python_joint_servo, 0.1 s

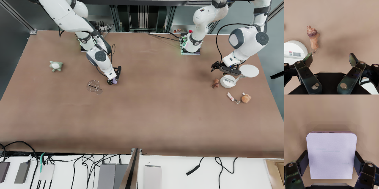R joints 11 21 21 -138 -21 155 -30, 391 -246 12, -2 -2 -100, 99 -15 -2, 75. L joints 19 -15 -5 -155 -2 140 36, 381 624 156, 0 0 -100, -36 -93 0, 85. Camera 840 25 933, -32 0 -95, -2 100 1
right.servo_j([0.189, 0.363, 0.373, -2.405, -0.367, 2.706, -0.526])
right.gripper.move(0.075)
left.servo_j([0.337, -0.266, -0.091, -2.699, -0.038, 2.440, 0.635])
left.gripper.move(0.085)

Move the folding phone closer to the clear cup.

right.servo_j([0.190, 0.389, 0.364, -2.379, -0.390, 2.738, -0.543])
right.gripper.move(0.034)
left.gripper.move(0.084)
